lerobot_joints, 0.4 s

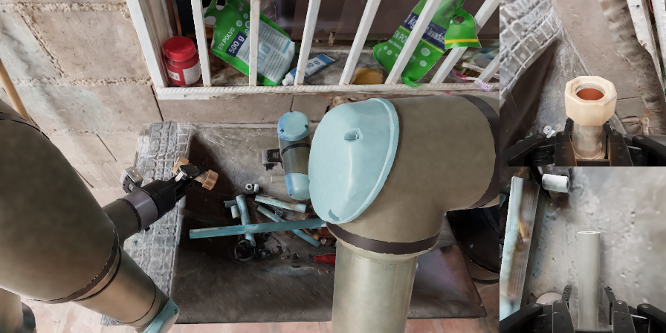R joints 94 -53 114 -158 -99 97, 564 -163 44, 13 -14 -98, 99 -4 13, 37. L joints 52 -60 152 -244 -88 -256, 465 115 237, 71 -52 -47, 22 -47 85, 33. Camera 78 2 892, 53 -2 -85, -2 -100 2
{"right_j1.pos": 94.4, "right_j2.pos": -52.9, "right_j3.pos": 113.6, "right_j4.pos": -157.6, "right_j5.pos": -99.3, "right_j6.pos": 97.5, "right_grip.pos": 43, "left_j1.pos": 51.8, "left_j2.pos": -59.7, "left_j3.pos": 151.8, "left_j4.pos": -244.1, "left_j5.pos": -88.3, "left_j6.pos": -255.8, "left_grip.pos": 37}

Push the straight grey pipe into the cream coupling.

{"right_j1.pos": 94.4, "right_j2.pos": -52.4, "right_j3.pos": 113.4, "right_j4.pos": -158.1, "right_j5.pos": -99.3, "right_j6.pos": 97.4, "right_grip.pos": 42, "left_j1.pos": 51.7, "left_j2.pos": -59.4, "left_j3.pos": 151.8, "left_j4.pos": -244.4, "left_j5.pos": -88.0, "left_j6.pos": -266.2, "left_grip.pos": 0}
